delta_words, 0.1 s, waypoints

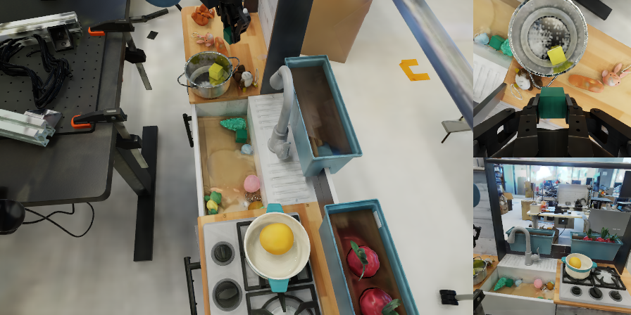R -5 532 628, 5 100 3, -56 0 83, 27. Camera 669, 1 89 46, 100 -1 0

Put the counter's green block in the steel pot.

R left 2 down 4 near 3 tipaway 0 close 27
